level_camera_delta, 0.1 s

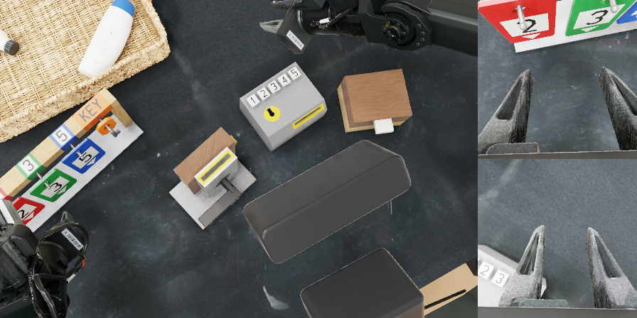R 55 662 373, -61 70 37, 46 -7 89, 39. L -285 694 38, -31 79 53, 82 -6 57, 61. Camera 817, 0 98 21, 100 0 0

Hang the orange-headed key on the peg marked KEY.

R525503517502501499501 L500500500500500500499
